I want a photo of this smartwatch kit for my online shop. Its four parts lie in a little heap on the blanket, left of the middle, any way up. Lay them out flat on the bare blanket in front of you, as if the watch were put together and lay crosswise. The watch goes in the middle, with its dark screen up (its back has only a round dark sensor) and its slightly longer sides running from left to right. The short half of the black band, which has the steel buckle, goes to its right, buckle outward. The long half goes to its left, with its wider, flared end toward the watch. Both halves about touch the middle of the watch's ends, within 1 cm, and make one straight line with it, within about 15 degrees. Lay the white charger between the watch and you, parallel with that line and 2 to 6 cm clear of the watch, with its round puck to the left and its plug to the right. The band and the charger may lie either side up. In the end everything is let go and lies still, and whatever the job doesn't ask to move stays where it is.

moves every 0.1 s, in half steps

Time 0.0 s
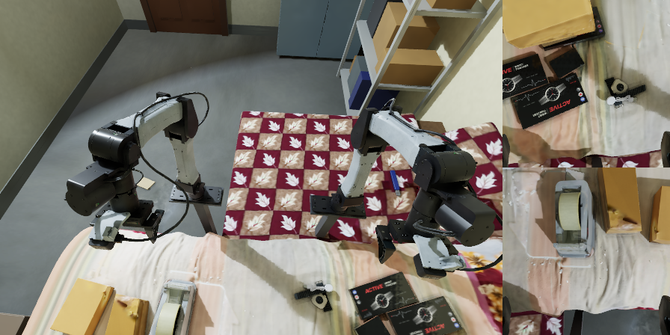C557 R428657296497588453400501510098 L588656281495587451401501511098

L494520501501510492500
L488540503501518486500
L476574506501536472491
L467592513500552460491
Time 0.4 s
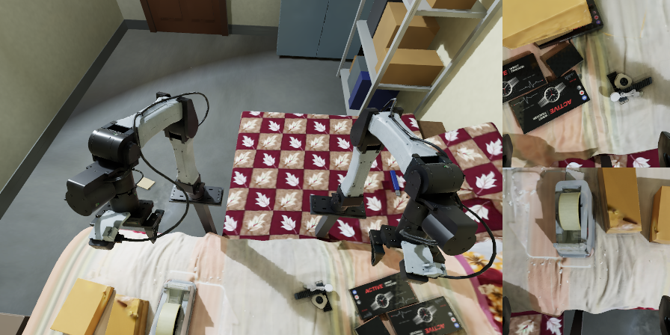C557 R428657296497588453400501510098 L585666281496589454403507523092

L464608518501564450489
L467618517503568445493
L469622517505570443490
L471622517506572441492
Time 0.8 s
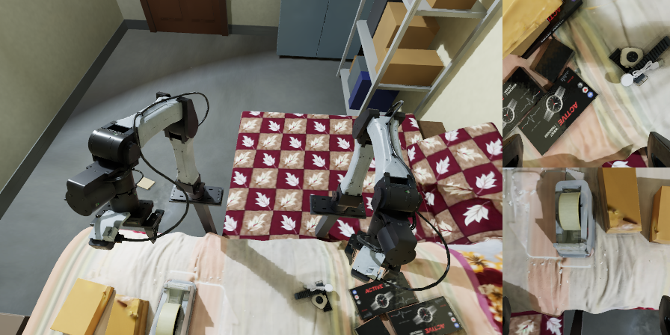C557 R428657296497588453400501510098 L577688283502590457422528556079

L471622515509572443489
L471620513509572443493
L471624513513574445490
L471628513515574444493
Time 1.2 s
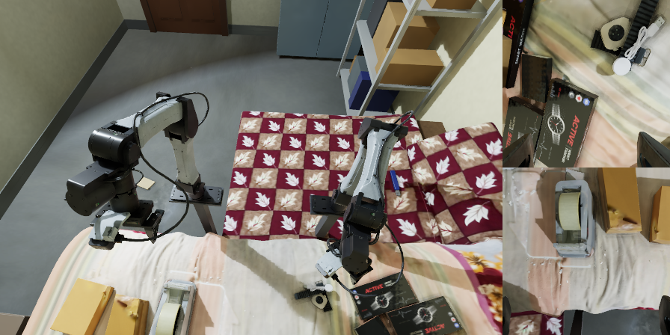C557 R428657296497588453400501510098 L570709285509591460459540582066

L473624513517572446490
L473616513517570448493
L481590510514556458494
L489566509511544469500
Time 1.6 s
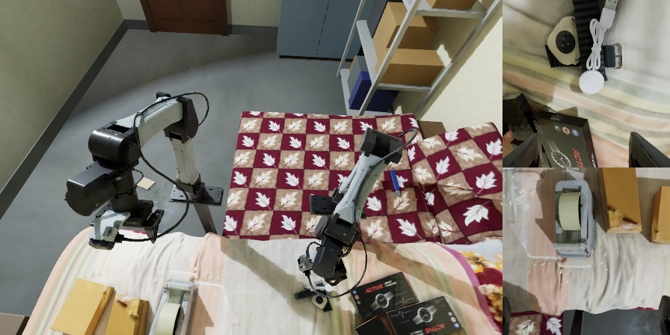C557 R428657296497588453400501510098 L565729287517592464498537593056

L496530502504526482500
L498512500501516488500
L500502498499508494500
L498502498498504496500
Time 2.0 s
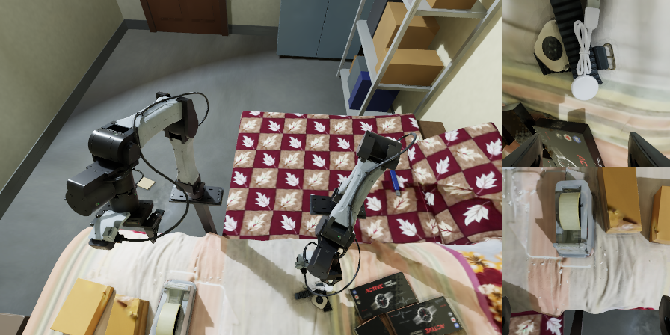C557 R428657296497588453400501510098 L565731287519591465507535593056

hold
hold
hold
hold
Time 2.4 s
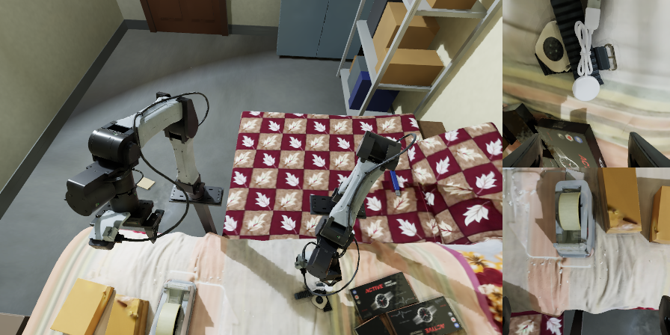C557 R428657296497588453400501510098 L565731287520591464508535593056

hold
hold
hold
L504510504488504503500
L507522505475508506500
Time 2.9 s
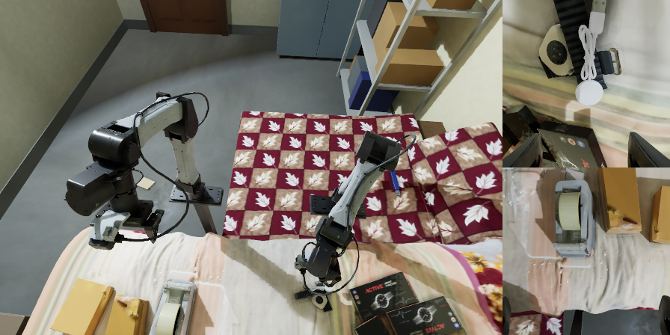C557 R428657296497588453400501510098 L565733287518589459509540591056

L515534507474508504500
L516534496476508502500
L517536486488504499500
L519540486
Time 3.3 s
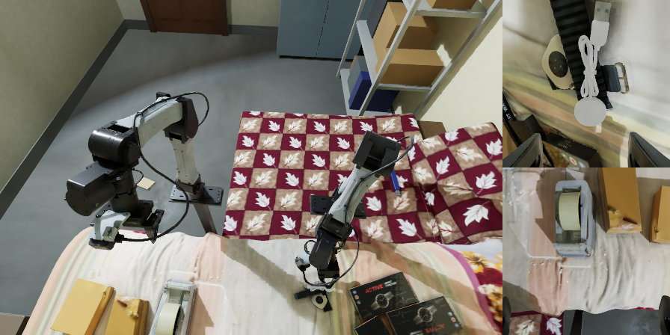C557 R428657296497588453400501510098 L566740285513583446511552584056

L517532488
L515524487
L511520487
L511520489
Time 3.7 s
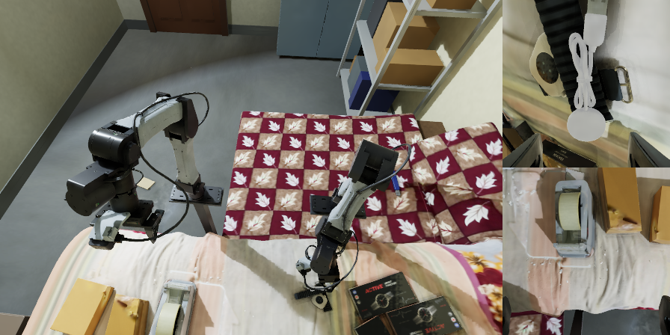C557 R428657296497588453400501510098 L567744283515583447513552585056

L507514491
L505512491
L503512490
L505514487
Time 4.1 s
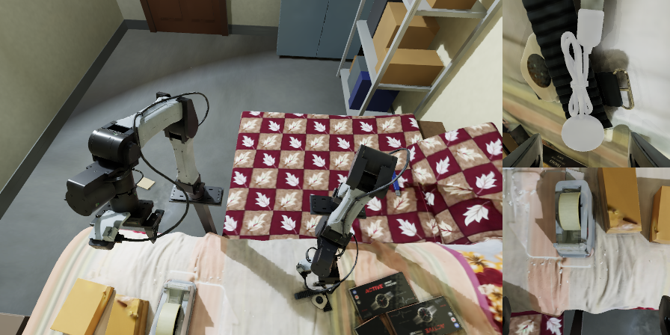C557 R428657296497588453400501510098 L568746282516583447513551585056

L503514488
L501508490
L499504492
L499498490
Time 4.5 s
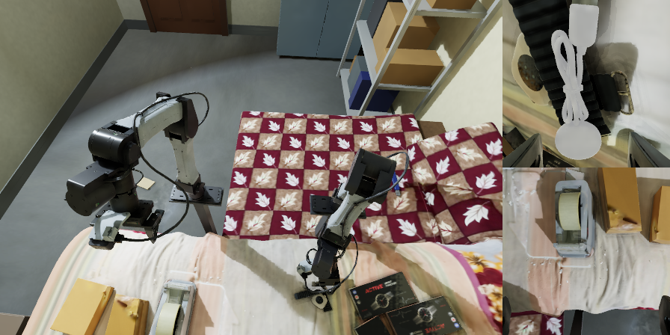C557 R427657296497588453400501510098 L569748282517583447514551585056

L499498490
L497498492
L497498492
L497498492
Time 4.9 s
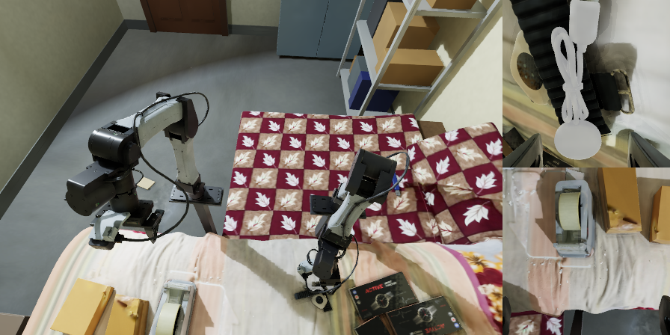C557 R428657296497588453400501510098 L569748282516584448513551585056

L495496492
L495496492
L495496492
L497496494
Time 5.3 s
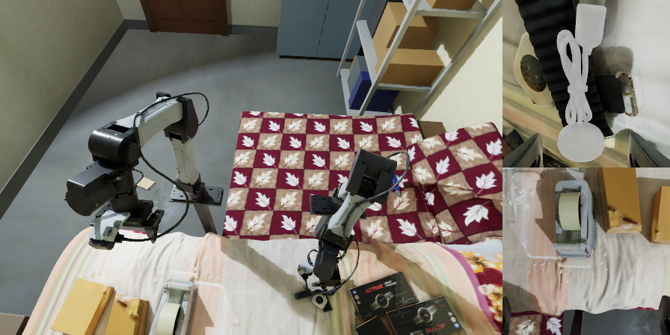C557 R428657296497588453400501510098 L569748281515584448512551585056

L500498496
hold
hold
L500498498498500500460
L500498498498500500460
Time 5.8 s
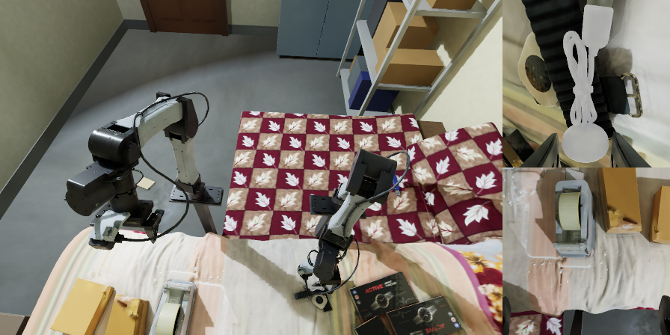C557 R428657296497588453400501510098 L569748281515584447512551585031

L500500500500500500482
L500500502500500500490
L500500502500500500490
L500500502500500500490
L488444477485500508490
L477386452469500515490
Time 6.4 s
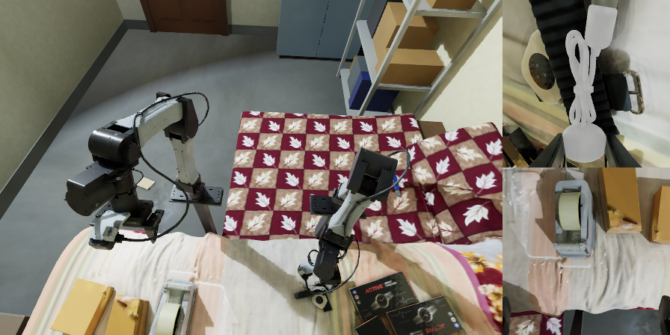C557 R428657296497588453400501510098 L568745280514583446511553584027

L485396469481500510490
L498438498500500500490
L513488527517500492490
L512496525515500492490
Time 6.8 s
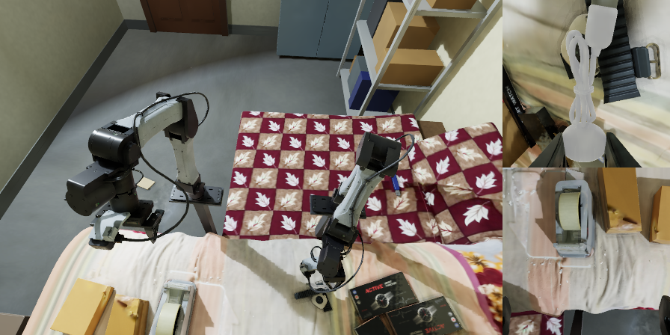C557 R428657296497588453400501510098 L569736281515584447512551585027

L502484504
L495482492
L495486492
L497488494
